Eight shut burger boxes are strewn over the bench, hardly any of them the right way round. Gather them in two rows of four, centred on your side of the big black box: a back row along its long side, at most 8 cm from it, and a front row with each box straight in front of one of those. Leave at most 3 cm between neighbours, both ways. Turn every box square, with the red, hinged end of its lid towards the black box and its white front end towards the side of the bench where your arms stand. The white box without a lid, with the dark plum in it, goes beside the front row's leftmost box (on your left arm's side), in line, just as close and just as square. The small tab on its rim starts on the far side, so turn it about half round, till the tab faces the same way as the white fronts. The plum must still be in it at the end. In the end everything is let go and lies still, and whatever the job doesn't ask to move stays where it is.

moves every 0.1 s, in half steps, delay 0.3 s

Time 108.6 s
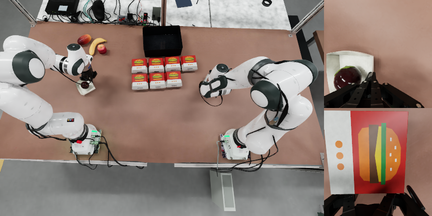C572 R591780370502600500586498449060e608619310 L365773390487599490585516550003e368616322

R533476499502442504500 L560484469503562500498
R530476503502442504500 L551484471503562500498
R531478505502442504500 L545484469504560498498
R530478510502442504500 L541486468504560498498
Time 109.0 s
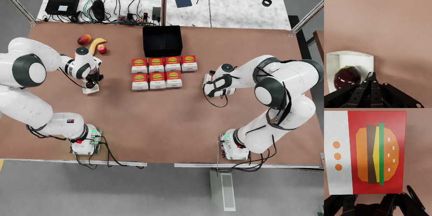C572 R598780370502600500597498476060e611618311 L376773387485599495596516524003e370614320

R529478511500440503500 L538486468504560498498
R528478516500440503500 L538484468504560498498
R525478521500440503500 L540484470503560500498
R521476525499442504500 L541484471504562501498
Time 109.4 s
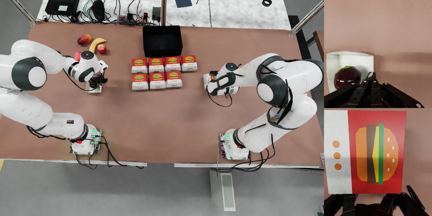C572 R604780371502600500600498505060e614618312 L384773384485599499599515495003e372614317

R520478530499442504500 L541484471504562501498
R518478533499442504500 L543484472506562499498
R517482535499440502500 L542484474504560498498
R514484535497440500500 L542484474504560498498
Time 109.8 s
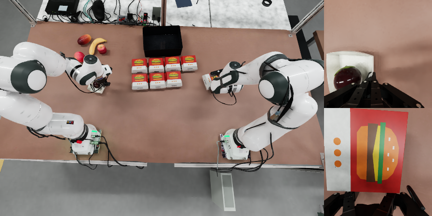C572 R610780374501600501594499533060e616618313 L390773380485599503593515467003e373613315

R512486538497442500500 L542484476503560500498
R509490539496442499500 L545484479504562501498
R509494542496442499500 L547484480504562501498
R507498545496440499500 L550484482504562498498
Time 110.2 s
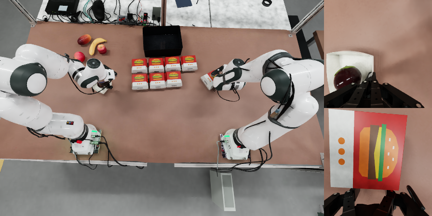C572 R614778379500600502581499559060e619618314 L397773378488599507580514442003e375613314

R506500546497440498500 L552486483504560498498
R503502550497440498500 L552486486504560498498
R502502548495442496500e515516533 L552488486503560500498
R497502548495442496500 L555490489503560500498
